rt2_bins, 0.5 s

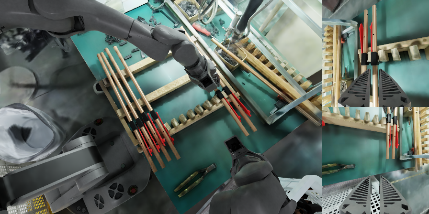R 606 -340 171, 36 -1 -93, 93 -2 36, 26. L 722 -41 63, 43 -29 -85, -89 4 -46, 26. Camera 353 -215 850, 15 25 -96, 86 -51 0

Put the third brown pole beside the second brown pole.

0 128 128 128 128 128 128 199 111 136 149 128 128 129 197
